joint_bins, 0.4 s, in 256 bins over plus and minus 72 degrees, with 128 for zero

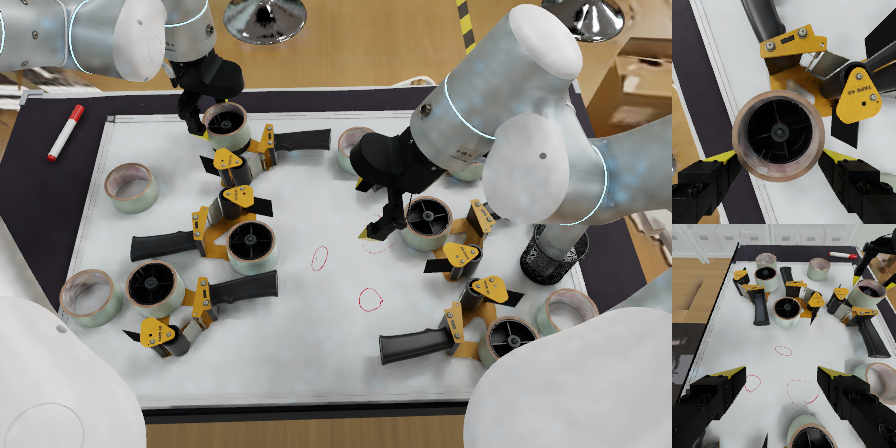R joints -124 63 -29 128 -42 70 13, 607 -67 175, 0 47 -88, 100 0 0, 86. L joints 121 37 28 76 48 43 3, 888 200 82, 2 -3 -100, -95 32 -3, 83. Camera 156 -15 894, 51 -1 -86, -2 -100 0

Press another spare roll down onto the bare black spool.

128 128 128 128 128 128 128 255 125 125 132 126 127 130 128 141
